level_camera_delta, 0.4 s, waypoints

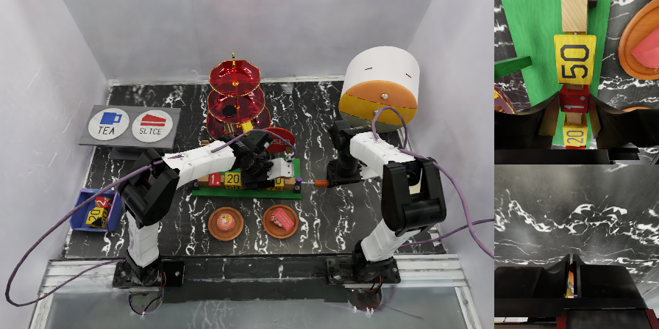R 251 900 455, 16 99 0, -2 0 -100, 6. L 10 894 463, 41 91 10, -2 11 -99, 43. Camera 940, -2 86 51, 100 2 0

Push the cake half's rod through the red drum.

R486493500503501501499 L500500500500500500489
